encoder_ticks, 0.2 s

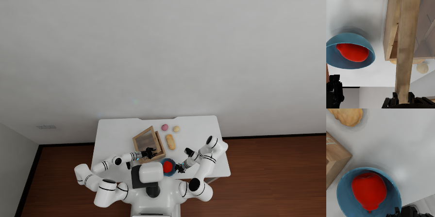R joints 69 70 -27 105 5 -3 -2, 186 -181 105, -6 31 -95, -48 -84 -24, 23. L joints -23 -84 145 98 -92 -14 -125, 312 -1 200, 32 -78 -54, 94 34 6, 24. Camera -99 -24 1523, 52 -3 -85, -2 -100 2
2837,2842,1741,3240,2103,2014,2023,23,1788,1092,3694,3157,1007,1884,627,24

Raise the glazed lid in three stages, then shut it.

2837,2842,1741,3240,2103,2014,2023,23,1833,1085,3651,3149,907,1846,750,0
